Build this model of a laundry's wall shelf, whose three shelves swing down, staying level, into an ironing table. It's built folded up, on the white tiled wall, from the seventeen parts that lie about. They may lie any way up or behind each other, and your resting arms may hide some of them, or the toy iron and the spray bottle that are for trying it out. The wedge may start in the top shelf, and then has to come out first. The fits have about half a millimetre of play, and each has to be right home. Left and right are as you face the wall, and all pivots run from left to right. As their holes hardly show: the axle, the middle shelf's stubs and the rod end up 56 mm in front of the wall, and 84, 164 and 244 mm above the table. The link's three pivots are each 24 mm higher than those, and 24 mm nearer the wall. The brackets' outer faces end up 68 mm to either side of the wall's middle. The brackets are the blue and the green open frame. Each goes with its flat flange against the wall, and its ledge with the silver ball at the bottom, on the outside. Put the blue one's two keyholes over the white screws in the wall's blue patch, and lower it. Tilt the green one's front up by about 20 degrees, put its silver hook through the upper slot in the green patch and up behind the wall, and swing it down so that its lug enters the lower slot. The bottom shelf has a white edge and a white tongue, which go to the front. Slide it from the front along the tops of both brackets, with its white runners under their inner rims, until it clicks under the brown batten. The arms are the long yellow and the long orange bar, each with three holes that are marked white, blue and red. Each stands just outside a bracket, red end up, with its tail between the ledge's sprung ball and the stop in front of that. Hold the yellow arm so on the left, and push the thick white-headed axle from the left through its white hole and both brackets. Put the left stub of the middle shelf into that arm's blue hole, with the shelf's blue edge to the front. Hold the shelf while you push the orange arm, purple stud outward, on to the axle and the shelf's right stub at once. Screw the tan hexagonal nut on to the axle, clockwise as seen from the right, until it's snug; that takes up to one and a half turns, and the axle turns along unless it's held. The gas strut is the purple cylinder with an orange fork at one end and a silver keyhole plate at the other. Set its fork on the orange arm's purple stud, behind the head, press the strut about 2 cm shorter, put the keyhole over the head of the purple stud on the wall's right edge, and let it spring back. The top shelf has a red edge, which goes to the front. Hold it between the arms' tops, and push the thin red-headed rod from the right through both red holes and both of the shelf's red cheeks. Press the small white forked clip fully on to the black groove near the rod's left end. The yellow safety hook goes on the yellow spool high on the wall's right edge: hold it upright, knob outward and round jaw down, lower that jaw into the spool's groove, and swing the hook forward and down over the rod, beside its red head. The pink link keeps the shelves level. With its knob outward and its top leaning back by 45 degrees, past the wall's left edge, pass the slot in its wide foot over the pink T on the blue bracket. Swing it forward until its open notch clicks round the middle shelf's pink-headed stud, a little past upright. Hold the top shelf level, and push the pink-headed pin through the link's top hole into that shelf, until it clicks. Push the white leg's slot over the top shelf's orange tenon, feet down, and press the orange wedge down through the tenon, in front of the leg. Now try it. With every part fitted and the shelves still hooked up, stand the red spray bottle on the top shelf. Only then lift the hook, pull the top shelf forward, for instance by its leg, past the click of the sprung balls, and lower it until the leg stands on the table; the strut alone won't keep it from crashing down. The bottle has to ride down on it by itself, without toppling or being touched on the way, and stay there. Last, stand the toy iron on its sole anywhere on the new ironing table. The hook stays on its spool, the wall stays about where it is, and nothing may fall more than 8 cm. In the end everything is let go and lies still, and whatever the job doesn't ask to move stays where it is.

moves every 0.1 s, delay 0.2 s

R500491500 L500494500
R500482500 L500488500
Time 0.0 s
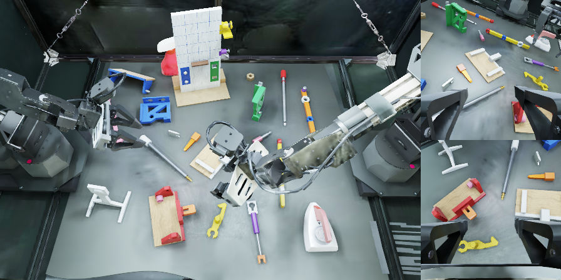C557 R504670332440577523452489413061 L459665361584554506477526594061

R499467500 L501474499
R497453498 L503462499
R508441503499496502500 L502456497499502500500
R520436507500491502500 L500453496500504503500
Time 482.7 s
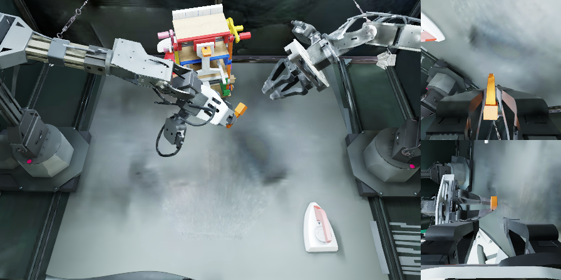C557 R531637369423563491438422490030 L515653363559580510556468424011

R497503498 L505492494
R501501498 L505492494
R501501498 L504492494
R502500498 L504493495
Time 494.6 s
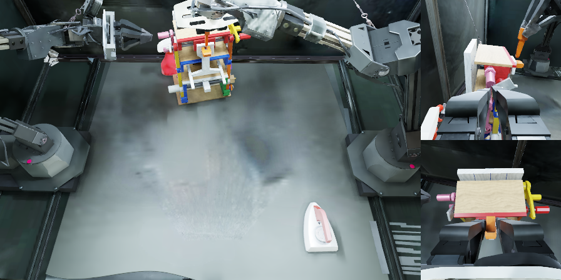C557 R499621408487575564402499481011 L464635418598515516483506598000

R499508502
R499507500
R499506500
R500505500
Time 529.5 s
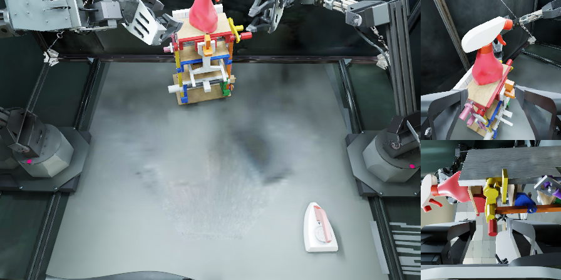C557 R526641438425498434499400504039 L481608403563545563436485575060

L516524492509479497500
L517525493509479497500
L518523494508479496500
L519522494508480495500
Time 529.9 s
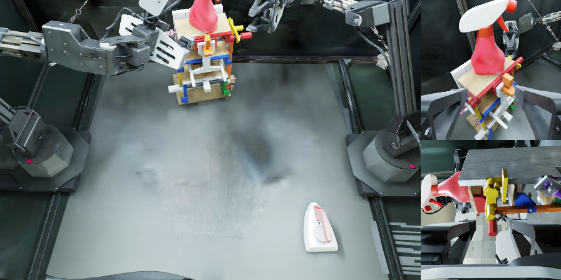C557 R526641438425498434499400504039 L485619399544538581416485552060

L520523496508479494500
L520523497508479494500
L521524499507479494500
L521525500507479494500
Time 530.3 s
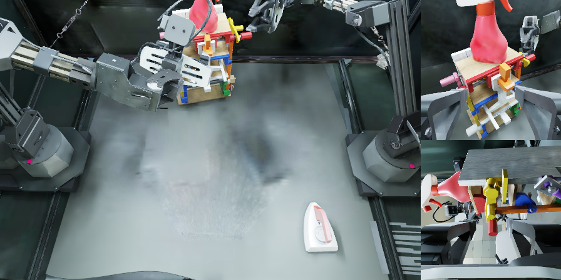C557 R526641438425498434499400504039 L490629397522531592405488527060

L519526504507479493500
L518525507507480494500
L512515508505486495500
L508510512505488496500
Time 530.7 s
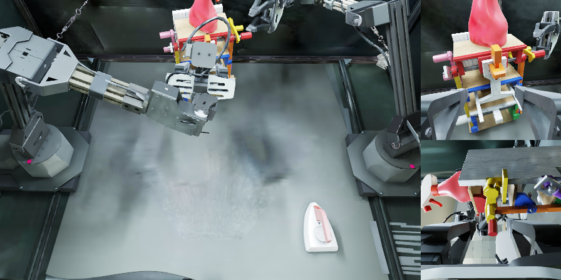C557 R526641438425498434499400504039 L496640396500525597400493502060

L506508513505488495500
L505508514505488495500
L504505513504490496500
L503501511503494497500
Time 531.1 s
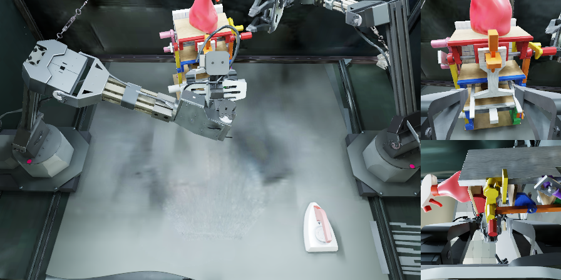C557 R526641438425498434499400504039 L499646399486522597401497486060

L501498511503497498500
L499496511503499498500
L500496510503500498500
L499496511503500498500
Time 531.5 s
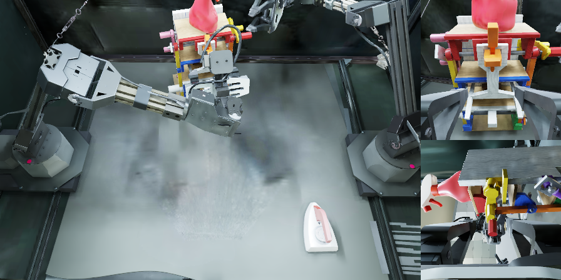C557 R526641438425498434499400504039 L499648403480521596402498479060

L498495510503500499500
L499494508503500499500
L500493505503500498500
L500492503503500498500
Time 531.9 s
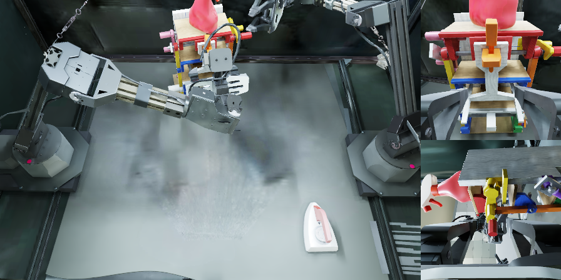C557 R526641438425498434499400504039 L499649405480522596402499480060

L500492502503500499500
L499491502503500499500
L499491502503500498500
L499493502
L499494501
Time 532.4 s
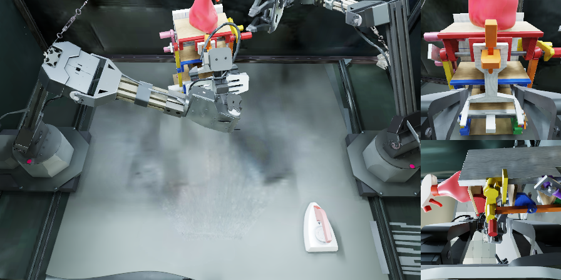C557 R526641438425498434499400504039 L499649406480521596402499480060

L499496501
L500498501
hold
hold
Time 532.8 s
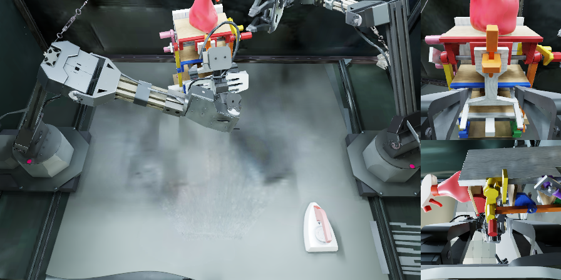C557 R526641438425498434499400504039 L499648406480520596402500480060

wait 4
R494499495502500500500 L498500506500500501486
R489499489503500500500 L497500511500500500486
R490498488 L497502511500500501491
R490497487 L498503510
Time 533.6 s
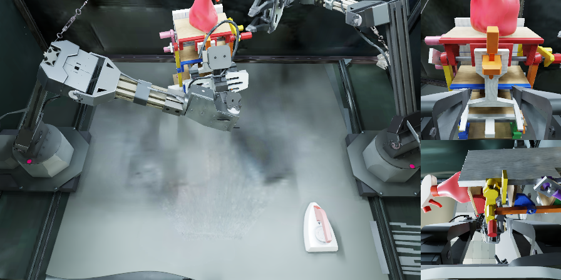C557 R526641438425498434499400504039 L499647407480519596402501479051

R491496489 L499503507
R492497490502499500500 L499503507
R492496490 L499502506
R492497490 L499502506
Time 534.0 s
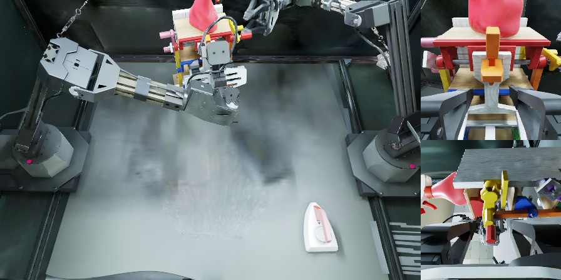C557 R522641435425499434499400502039 L498648411479519596402500479046

R493497490 L498502506
R493497490 L498502507
R495496492 L499502505
R496496494 L500502503
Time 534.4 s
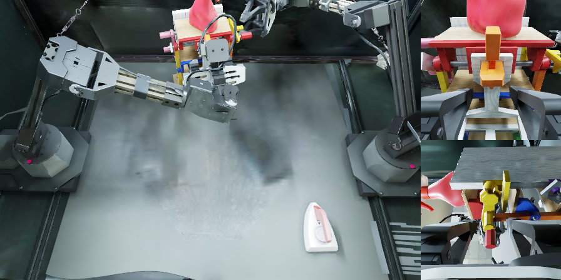C557 R520642433425500434499400501039 L497648413480519596402500479046

R498496495
R499496496
R499496497
R499496496
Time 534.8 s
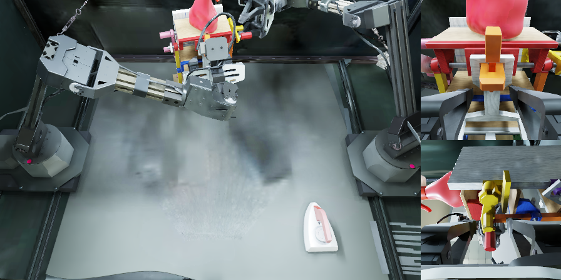C557 R519642432425500434499400501039 L497648414479519596402500479046

R499497497
R499499498
hold
hold
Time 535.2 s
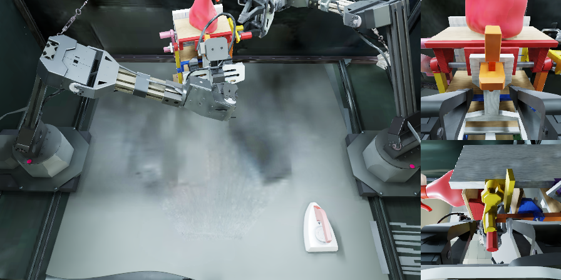C557 R519641431426500433499400501039 L497649414480519596402500479046

R500499500500500500461 L500501500500500500460
R500499500500500500461 L500501500500500500460
R500500501500500500476 L500501500500500500468
R500500500500500500489 L500500500500500500482
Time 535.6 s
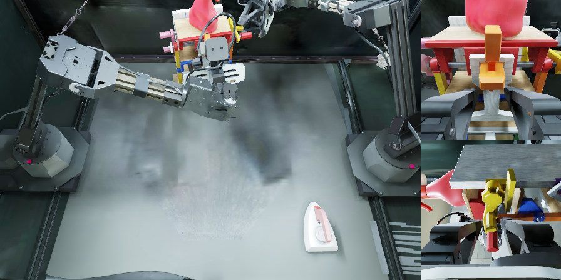C557 R519641431426500433499400501018 L497649414480519596402500479025

R500500500500500500489 L500500500500500500482
R500500500500500500489 L500500500500500500482
R500498501492500498490
R500495501484500496490
R500494502479500496490
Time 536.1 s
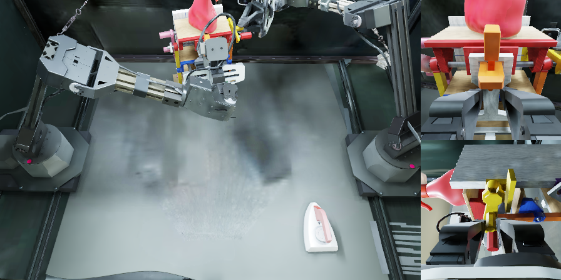C557 R519640431425500433499400502012 L497649414480519596402500479019

R500494502477500496490
R499494503476499497490
R500494504476499497490
R500496502484499499490
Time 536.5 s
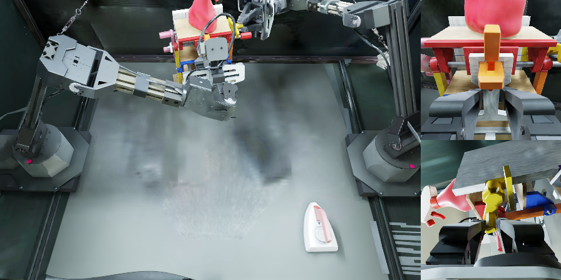C557 R519639432425492435493402521012 L497649414480519596402500479019

R500499501492500501490
R500500501496500502490
R500500501497499502490
R500500501497499501490
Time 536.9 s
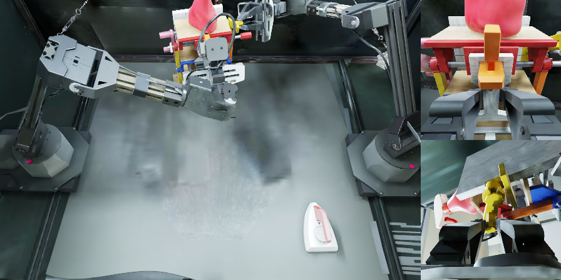C557 R519637432424482437490408538012 L497649414480519596402500479019

hold
hold
hold
hold
